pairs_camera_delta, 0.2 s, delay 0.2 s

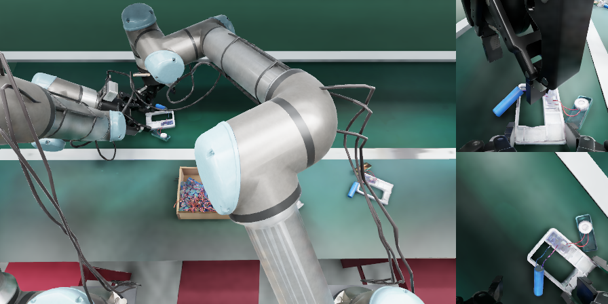R -204 -158 1010, 0 49 87, -64 67 -38, 87. L -254 -100 1023, 73 21 65, 18 86 -48, 63. Camera 869, 0 -47 -88

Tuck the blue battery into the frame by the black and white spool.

R: position x=-2 y=+5 z=+7 rotation rx=+0.0 ry=+0.3 rz=+0.6 grip=-50 | L: position x=+0 y=+0 z=+0 grip=-13
